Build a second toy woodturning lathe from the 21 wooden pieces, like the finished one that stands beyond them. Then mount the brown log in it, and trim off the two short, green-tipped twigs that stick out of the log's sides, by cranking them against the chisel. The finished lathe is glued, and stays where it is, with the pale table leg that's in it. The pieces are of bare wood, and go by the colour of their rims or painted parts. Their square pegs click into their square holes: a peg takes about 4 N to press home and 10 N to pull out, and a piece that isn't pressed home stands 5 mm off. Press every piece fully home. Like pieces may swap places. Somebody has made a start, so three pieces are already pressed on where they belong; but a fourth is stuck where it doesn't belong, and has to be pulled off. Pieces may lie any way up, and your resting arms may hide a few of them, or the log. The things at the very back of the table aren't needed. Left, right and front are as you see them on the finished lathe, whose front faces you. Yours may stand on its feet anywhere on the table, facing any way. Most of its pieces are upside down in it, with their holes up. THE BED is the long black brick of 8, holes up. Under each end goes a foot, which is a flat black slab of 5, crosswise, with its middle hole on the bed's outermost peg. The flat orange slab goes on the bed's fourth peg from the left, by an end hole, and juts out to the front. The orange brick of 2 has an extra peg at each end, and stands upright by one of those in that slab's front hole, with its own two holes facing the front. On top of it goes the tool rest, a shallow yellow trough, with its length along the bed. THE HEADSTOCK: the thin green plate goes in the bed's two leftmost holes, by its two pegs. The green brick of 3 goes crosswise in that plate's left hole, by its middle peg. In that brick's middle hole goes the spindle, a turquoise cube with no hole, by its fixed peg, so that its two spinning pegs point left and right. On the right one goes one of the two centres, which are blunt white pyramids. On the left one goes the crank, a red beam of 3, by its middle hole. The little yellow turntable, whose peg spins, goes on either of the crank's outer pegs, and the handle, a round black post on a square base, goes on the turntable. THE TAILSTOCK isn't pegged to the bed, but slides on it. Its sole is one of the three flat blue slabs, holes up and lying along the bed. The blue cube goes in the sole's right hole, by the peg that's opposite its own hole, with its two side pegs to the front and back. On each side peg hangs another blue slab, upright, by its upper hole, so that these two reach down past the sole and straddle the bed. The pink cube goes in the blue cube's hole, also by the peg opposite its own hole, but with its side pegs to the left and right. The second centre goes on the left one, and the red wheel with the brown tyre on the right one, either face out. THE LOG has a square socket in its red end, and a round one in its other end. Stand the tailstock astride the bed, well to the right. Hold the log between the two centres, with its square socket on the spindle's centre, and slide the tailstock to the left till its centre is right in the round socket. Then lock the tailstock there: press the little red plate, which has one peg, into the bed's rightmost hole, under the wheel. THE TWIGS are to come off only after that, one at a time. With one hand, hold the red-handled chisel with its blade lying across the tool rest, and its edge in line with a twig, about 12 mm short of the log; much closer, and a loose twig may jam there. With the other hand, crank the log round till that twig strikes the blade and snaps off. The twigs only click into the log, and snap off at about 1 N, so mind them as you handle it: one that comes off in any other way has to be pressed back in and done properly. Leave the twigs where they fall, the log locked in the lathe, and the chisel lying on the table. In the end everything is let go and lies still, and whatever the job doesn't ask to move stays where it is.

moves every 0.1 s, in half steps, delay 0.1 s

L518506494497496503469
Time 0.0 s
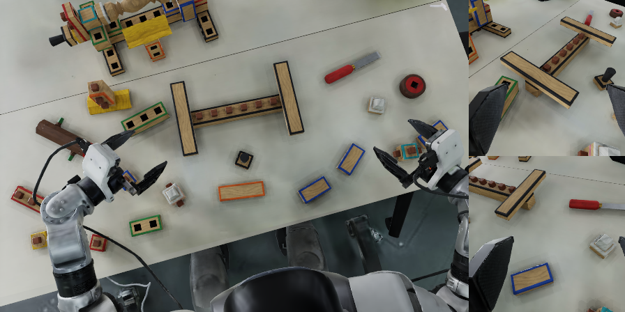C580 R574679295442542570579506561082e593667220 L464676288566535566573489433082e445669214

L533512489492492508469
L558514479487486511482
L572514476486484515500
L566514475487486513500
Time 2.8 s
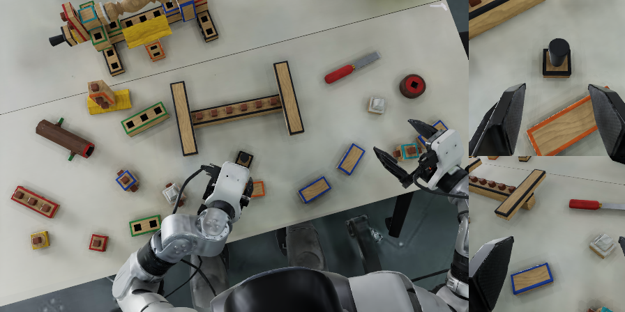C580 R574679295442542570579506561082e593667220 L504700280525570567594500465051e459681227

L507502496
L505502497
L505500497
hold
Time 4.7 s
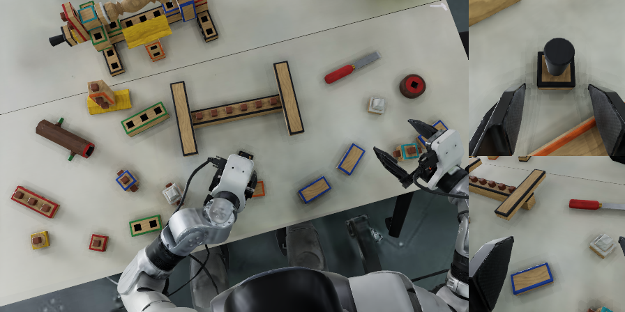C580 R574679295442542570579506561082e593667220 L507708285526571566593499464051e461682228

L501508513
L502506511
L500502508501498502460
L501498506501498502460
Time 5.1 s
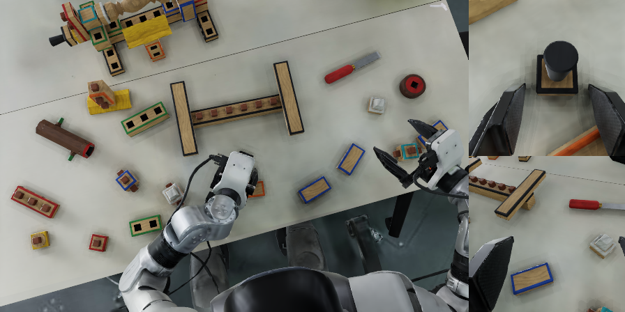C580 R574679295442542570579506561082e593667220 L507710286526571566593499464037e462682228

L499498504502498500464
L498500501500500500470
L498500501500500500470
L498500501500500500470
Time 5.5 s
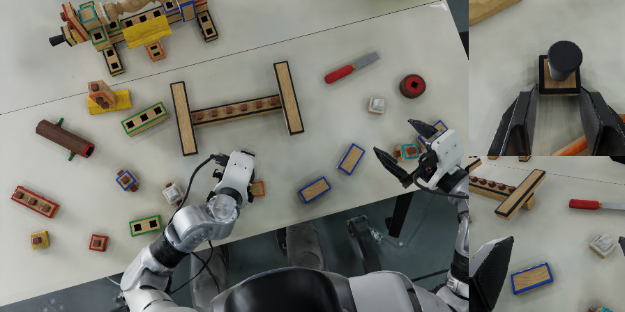C580 R574679295442542570579506561082e593667220 L507709287526571566593499464031e462682229

hold
hold
hold
hold
R485502513498496493469 L500492500
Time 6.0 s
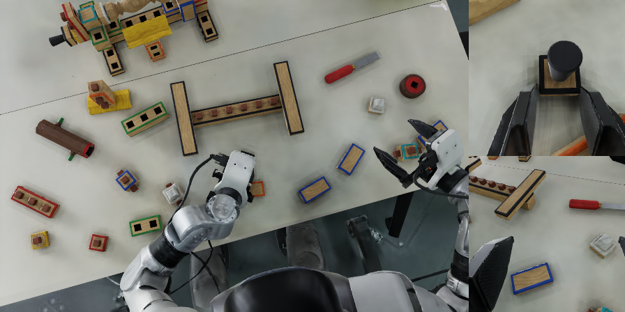C580 R574679295442542570579506561082e594667221 L507709287526571566593499464031e462682229

R467504525495492486469 L500486500
R446508528491484477483 L498458508498498500490
R435512521488482472500 L499436514499494498490
R450512511489486477500 L502444511
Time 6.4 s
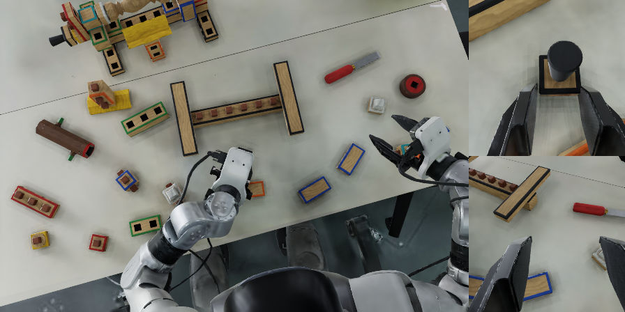C580 R567679301443551564574498567052e595665227 L506703289523570568595501468031e462681231

R454514503488488481500 L474462498497492497490
R454512501488486481500 L449468492496486499490
R448508502489484477500 L437462489499484498490
R450510496489484477500 L432468482499486498490
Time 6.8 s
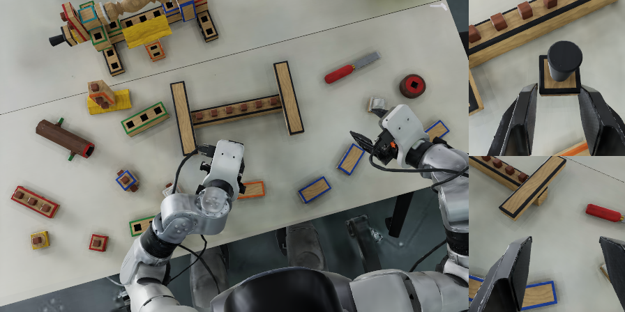C580 R559680302446562557567492573052e596660236 L498696289517571569597500476031e460679232

R450512492487484476500 L429476477499486498490
R453512491487484476500 L432480475499486498490
R455514489485486476500 L432480473500486498490
R456518485485486476500 L430482473501488496490
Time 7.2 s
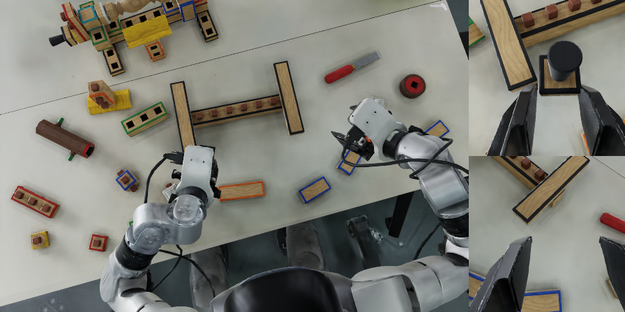C580 R550680302450572549558486580052e595655247 L484693285510571570599501485031e453675226

R459518484486486474500 L428484473501488496490e453464439
R461520482484486473500 L428486473500488498490e456460436
R463520483484486472500 L428486473503488497490
R463522481484486472500e459474558 L431486471503488495490
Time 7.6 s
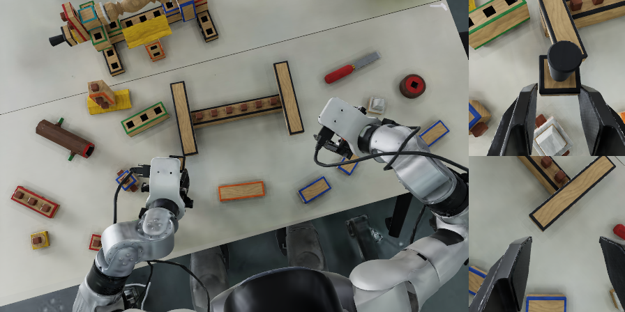C580 R542680300456580541548483586052e590652257 L473692280505572569600500492031e446671216

R465520481484488472500e461464552 L422486473504486499490
R466520478484488473500 L420486473503486503490
R464520477484486473500 L418488472503486503490e496476441
R463520475484486473500 L415490469501486502490e499476442
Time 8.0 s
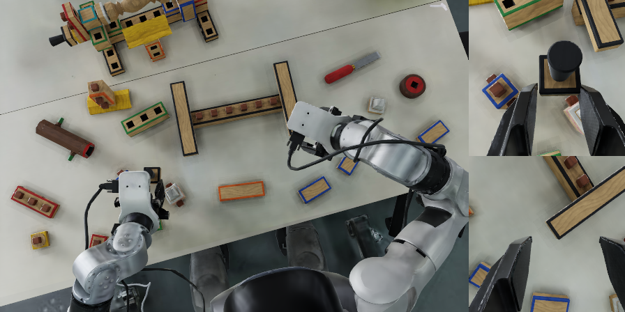C580 R533682298467589532535480592052e581645267 L459691274501572570600498500031e445667204

R464516477486486474500 L413492469501486502490
R465518475484486473500 L413492469503486503490
R467516476486488472500 L412496464501486504490
R464512477488488472500 L412500463501486504490
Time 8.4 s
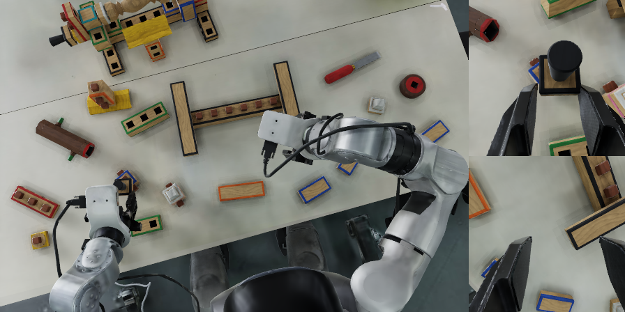C580 R526684294478595523523482596052e571639274 L446690268497571570600498507031e446664195

R467510476488488474500 L412500463500486502490
R467510476490488475500 L412500463501486502490
R467510476492488473500 L413500461501488502490
R466508478492488473500 L413500461501488504490
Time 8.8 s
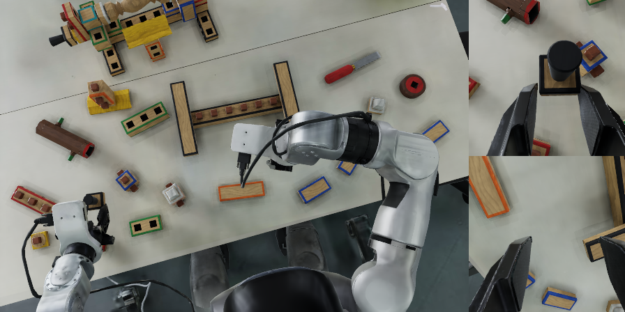C580 R519687288492599514510487599052e558634277 L432692261493572569599497514031e448662189

R469508476492488475500 L413500461501488504490
R469508476493488476500 L415502459501488504490
R468508480496488474500 L416504455501490504490
R469510476496488474500 L417506453501490504490
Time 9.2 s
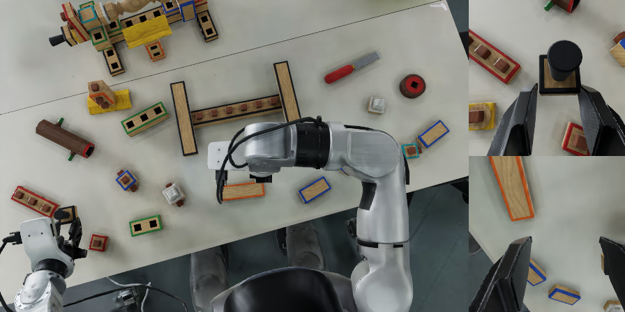C580 R513689282504600507500493600052e545631277 L421693255489571569598497519031e448659186

R472512479499490477500 L420508454499490504490
R476512480499492479500 L428510456499492504490
R480506487501494486500 L447510463497494503490
R489512495504496491500e464486477 L461514472
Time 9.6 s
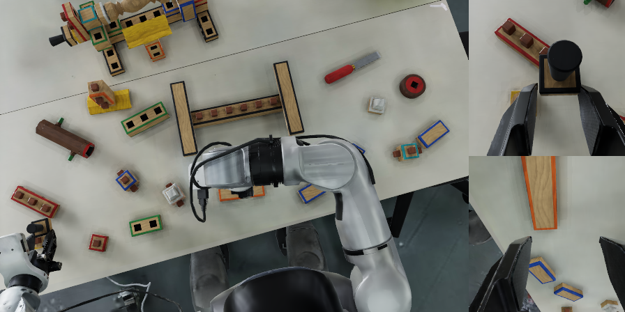C580 R508693276517598503490499600052e533630273 L409694249485570570597497523031e448657185

R493516496504498493500e474488481 L476518480
R496520491501498494500 L479520483
R496516493501500494500 L485516486
R497512497 L485516484
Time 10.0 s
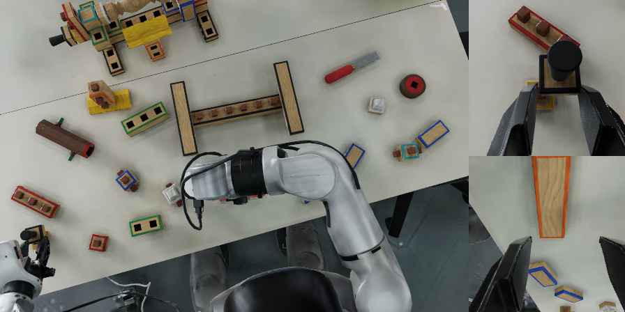C580 R507697273522597503487500599052e527631271 L405698246484570569597498524031e448658186

R496508499503500497500 L487512487
R498508500e486488488 L489510487
R496508499503500497500e485488486 L489510487
R498508500 L489512487498496500490
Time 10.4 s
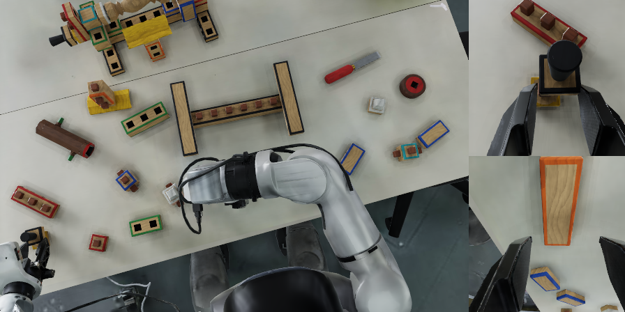C580 R507699271524597503485500599052e526632270 L404700245484570569597498524031e448659186

R498504501 L490508489
R498498508 L492504490
R498496508 L494500490
R498496508 L494500490
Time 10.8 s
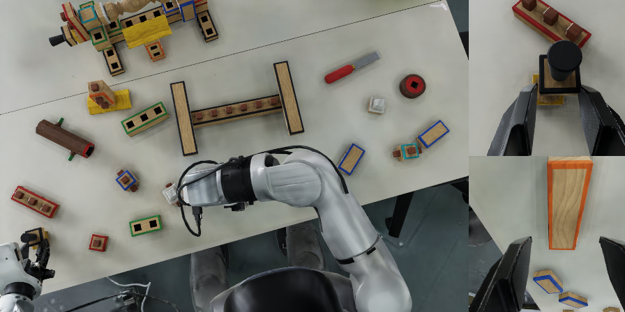C580 R507701270525597502486501599052e525631269 L404701245484571569597498524031e448659187

R498496508 L494500490
R498494508 L494498490
R498494508 L494498492
R499496504 L495498497
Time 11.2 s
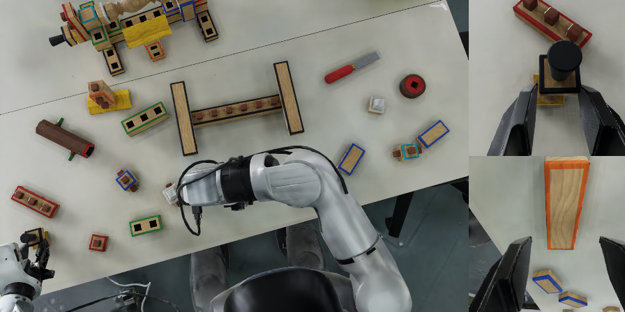C580 R507700271525597503486501599052e524631269 L404701245484570569597498525031e448659187

L496498499
hold
hold
hold
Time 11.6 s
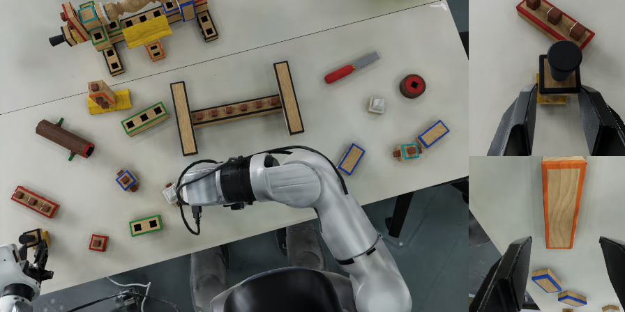C580 R506700271525597504486500599052e524631269 L403701244483570569597498525031e448659187

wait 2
L497502495500506502490
L496504493498512501490
L494504492498512501490
L496506491496510501490
L499504496
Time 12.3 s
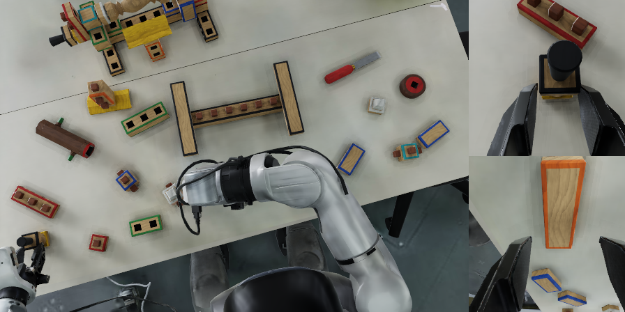C580 R507700271525597504486500599052e524631268 L402701242487571569598500520031e447658187

L500504498
L502504500
hold
hold
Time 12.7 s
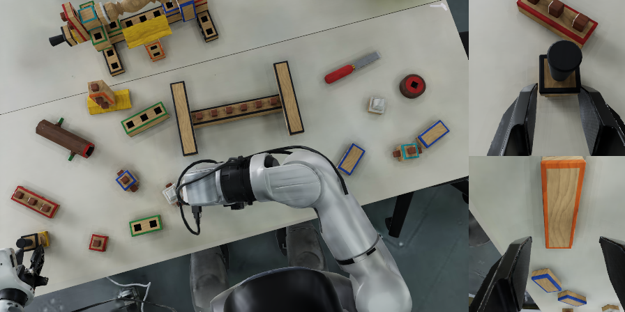C580 R507700271525597504486500599052e524631268 L402701242487572568598500518031e447658188

hold
L503502503500502498490
L503504503
L502504500
L502504500
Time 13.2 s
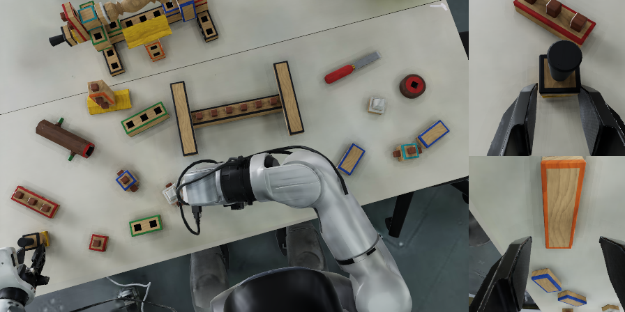C580 R507700271525597504486500599052e524631268 L402702243488572569598499517031e447658188

L502506500
L502506500
L500508500
L500510498
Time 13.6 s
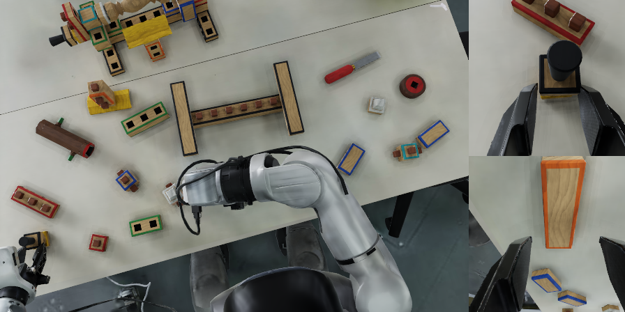C580 R507700271525597504486500599052e524631268 L402702243489572569599500517031e447658188

L500508498
L503506497
L503506497
L503506497
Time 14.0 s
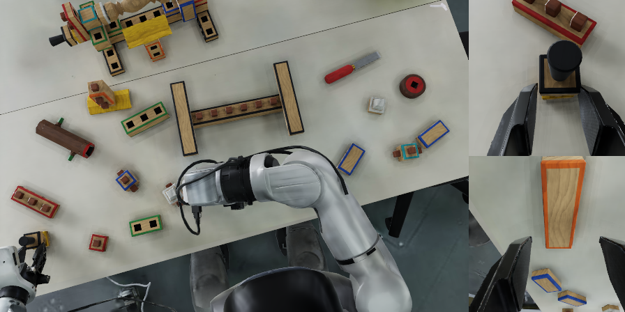C580 R507700271525597504486500599052e524631268 L402703243488571569599500517031e447659188

L503506497
L503504497
hold
hold
hold
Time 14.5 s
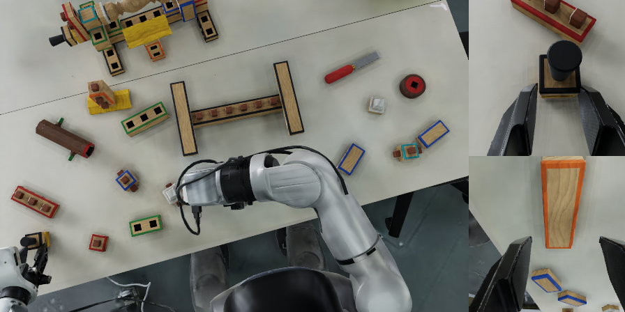C580 R507700271525597504486500599052e524631268 L403703243489572569599499517031e447659188

hold
L498502500
L499506498500502500490
L499512496
L501514496
L501514496
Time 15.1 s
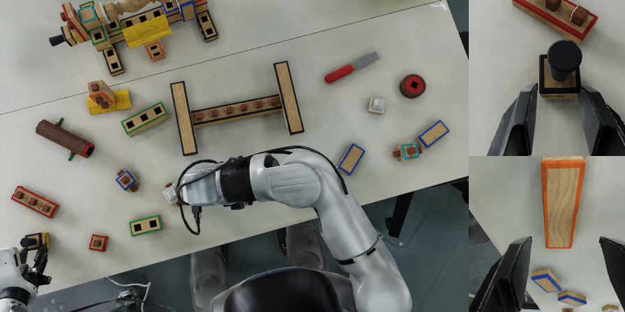C580 R507700271525597504486500599052e524631268 L402704243489571569599499517031e447659189

L504516493497500497490
L502518490
L502520490495500497490
L502518490
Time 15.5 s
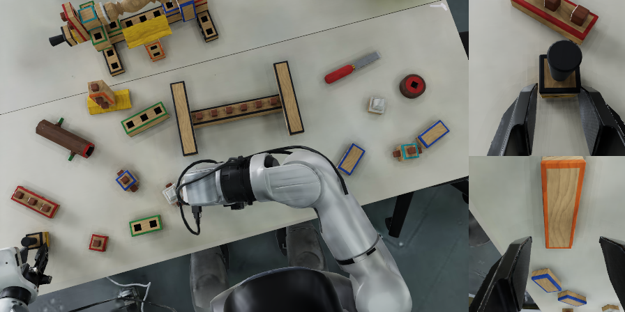C580 R507700271525597504486500599052e524631268 L402705243489571570599499516031e447660189

L504516491
L504514491
L504512493
L504512493
L504512493
L504512493
L504512493
L503508495
L503504497498500500490
L502498499
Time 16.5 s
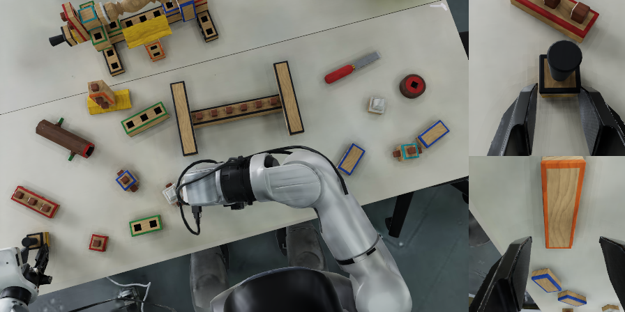C580 R507700271525597504486500599052e524631268 L402705243490571569599500515031e447660189

L501492502500500502490
L500494502
L497494503
L498496501
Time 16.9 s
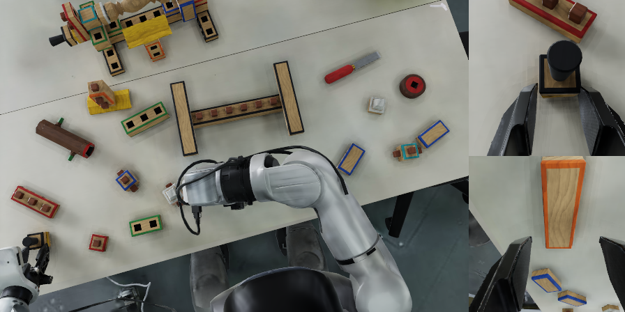C580 R507700271525597504486500599052e524631268 L403705243489572569599500515031e447660189

hold
L499502498
L500506498500500498490
L501510496499500498490
L502514492
L504516491497498497490
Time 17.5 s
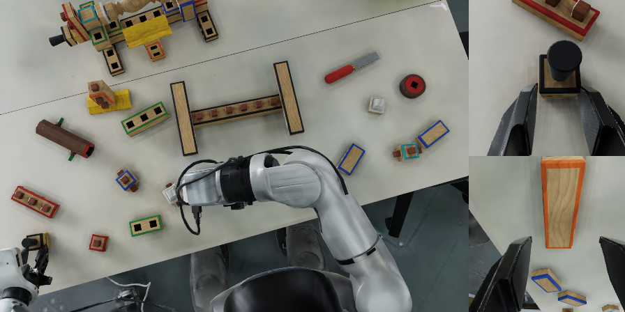C580 R507700271525597504486500599052e524631268 L402705242489572569599500516031e447660189

L505518489495498497490
L507520487495498495490
L507524487493498494490
L509524488493498488490
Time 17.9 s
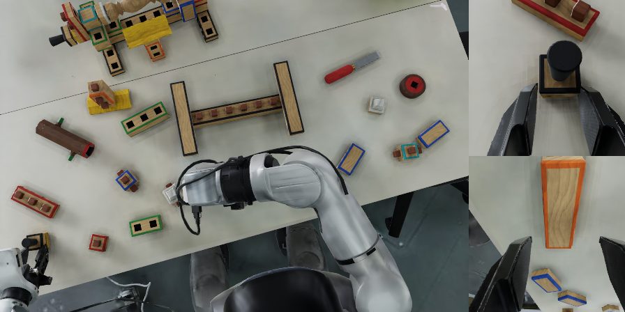C580 R507700271525597504486500599052e524631268 L402705242489571569599500515031e447660189

L510524486490496483490
L508522485498496489490
L506522485507496498490
L506522485501496506490
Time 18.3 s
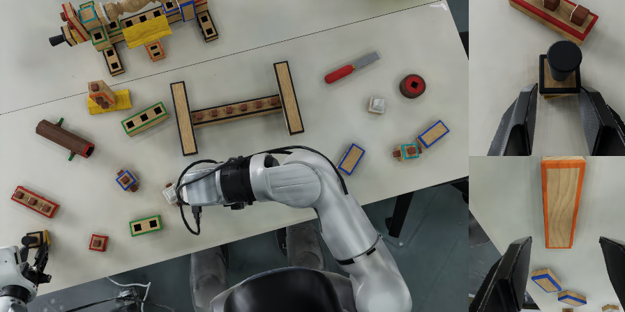C580 R507700271525597504486500599052e524631268 L402705243491569572599498515031e446660190

L506520485491498512490
L508520485479498503490
L508518485475496492490
L506520483484496482490
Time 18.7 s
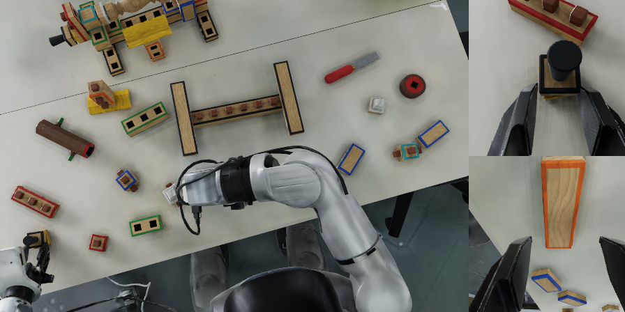C580 R507700271525597504486500599052e524631268 L402705243487572568599504514031e447660189

L506522483495496476490
L506522483501496486490
L507522481498496500490
L508520483
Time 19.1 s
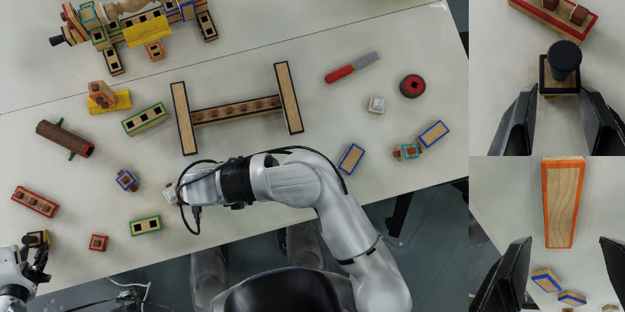C580 R507700271525597504486500599052e524631268 L402705243491571569599499514031e446660190

L508520483494496499490
L506520483493496494490
L506520483493496494490
L506520483493496494490
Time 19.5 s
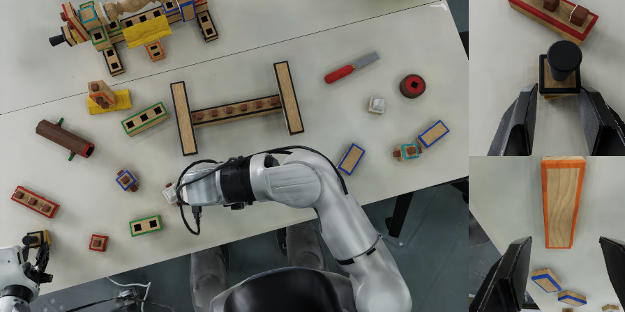C580 R507700271525597504486500599052e524631268 L402705243489571570599501515031e447660189

L506520483493496494490
L506520483493498494490
L506520483493498494490
L505512487495498495490
L504506493497498497490
L501498496
L500492500498500500490
L500494500
L500496500
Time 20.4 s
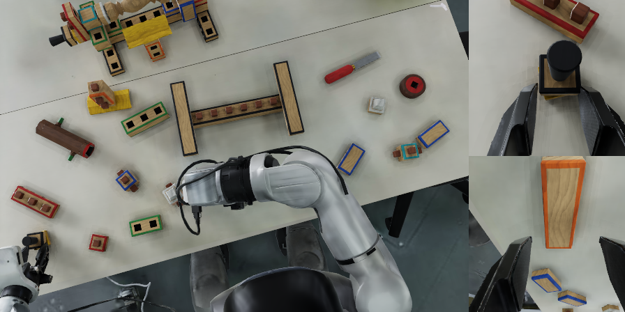C580 R507700271525597504486500599052e524631268 L402705243489572568599500516031e447659189

L500496502
L500496502
L500496502
L500496502
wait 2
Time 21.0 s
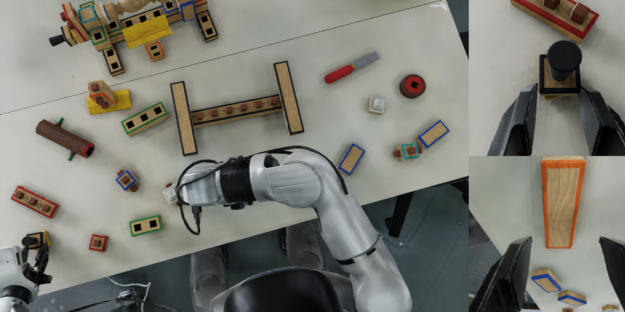C580 R507700271525597504486500599052e524631269 L402705243489572569599501515031e447659189

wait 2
R502508500
R507518498
R509524496
R510526492
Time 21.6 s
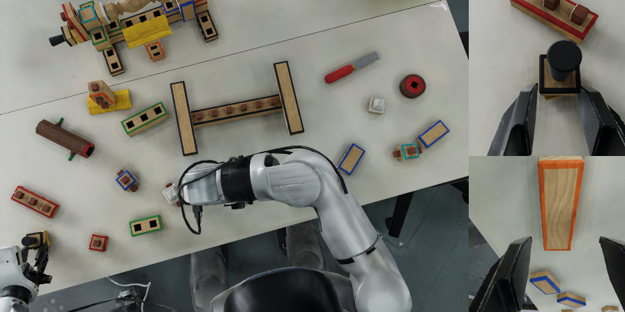C580 R507702271525597504486499599052e525632269 L402705243489572569599501515031e446659189

R509526496
R509526498
R504516499
R504514499
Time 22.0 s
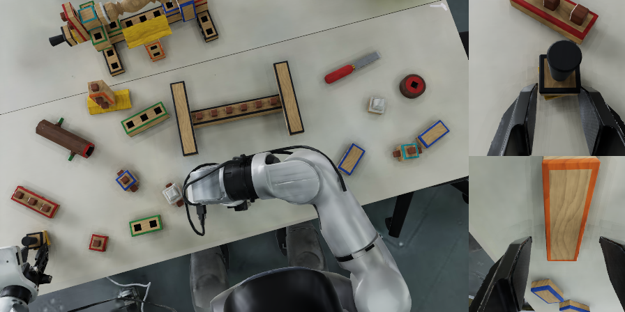C580 R508706271525597504487500599052e525635270 L402705243489572569599501515031e446659189

R504516501
R506518499
R506516499
R504516501
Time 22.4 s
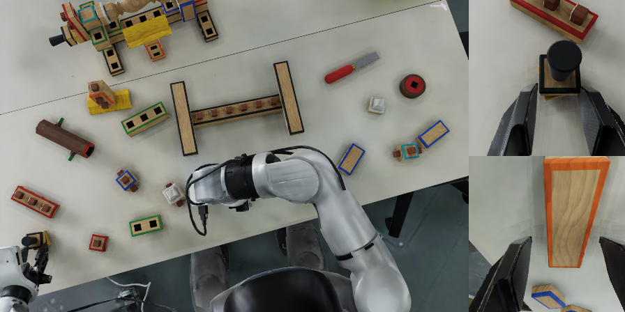C580 R509708271525597503487500599052e525637270 L402705243489572569599501515031e446659189

R504514501
R504512501
R501508502500500500460
R500506502500500500460
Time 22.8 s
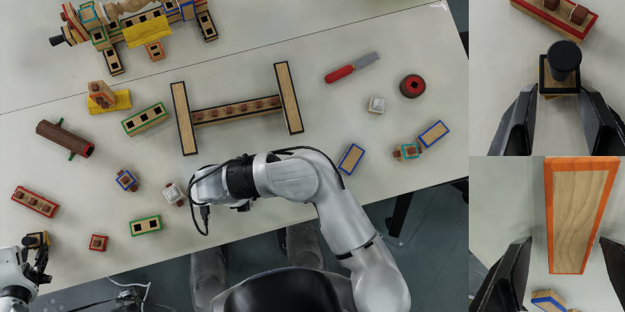C580 R510710271525597503487500599037e526638270 L402705243489572569599501515031e446659189

R500504502500500500464
R500504500500498500470
R500504500500498500470
R500504500500498500470
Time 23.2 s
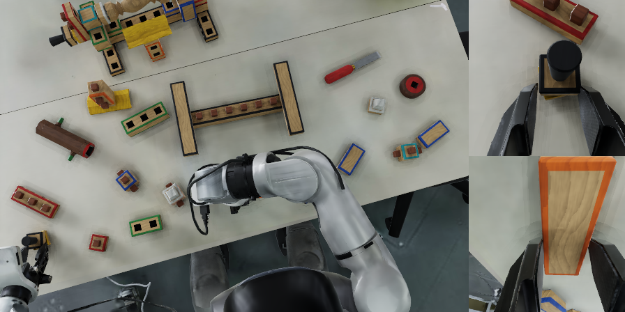C580 R510710271525597503487500599031e526638270 L402705243489572569599501515031e446659189

hold
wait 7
L500502500
hold
L500502498500500500520
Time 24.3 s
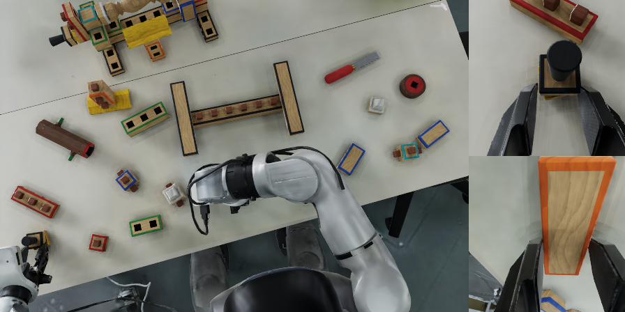C580 R510710271525597503487500599031e526638270 L402705243489572569599501515031e446659189

L501504496498498500520
L500502498500500500516
hold
hold
